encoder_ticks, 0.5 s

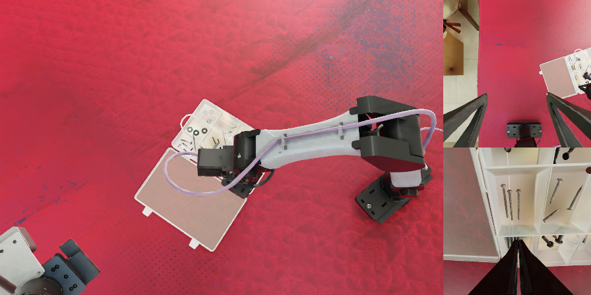R joints 50 118 78 -52 0 33, 236 -30 23, -1 -2 -100, 30 -95 1, 2. L joints 13 75 90 -79 6 10, 277 353 299, 44 -1 -90, 1 -100 2, 90. Camera 125 126 923, 23 -18 -96, -62 -79 0
2618,3385,2941,1459,2051,2420,2,2194,2907,3076,1147,2118,2166,90

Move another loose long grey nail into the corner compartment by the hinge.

2618,3385,2936,1464,2051,2420,17,2194,2907,3076,1147,2118,2166,48
